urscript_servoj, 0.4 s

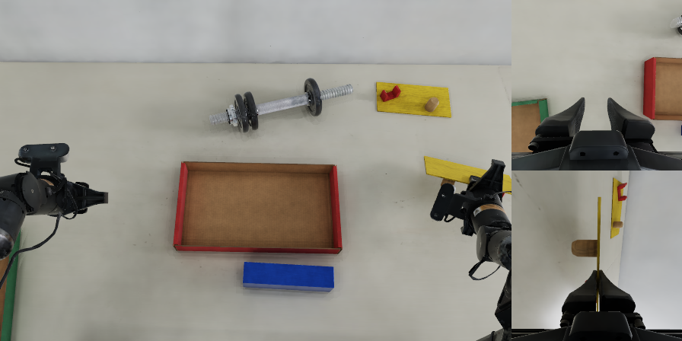R joints -28 102 -34 -20 -29 -81, 375 -463 87, 77 -25 -59, 58 -11 81, 3. L joints 9 80 -48 -5 42 13, 300 338 142, 35 0 -94, 1 -100 1, 39. Camera 11 0 909, 42 0 -91, 2 -100 1
servoj([-0.4883, 1.7872, -0.5980, -0.3559, -0.5008, -1.4119]) # right
rq_move(247) # right
servoj([0.1592, 1.4041, -0.8357, -0.0950, 0.7278, 0.2205]) # left
rq_move(154) # left

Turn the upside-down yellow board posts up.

servoj([-0.3941, 1.5996, -0.5283, -0.1053, -0.4987, -0.8633]) # right
rq_move(255) # right
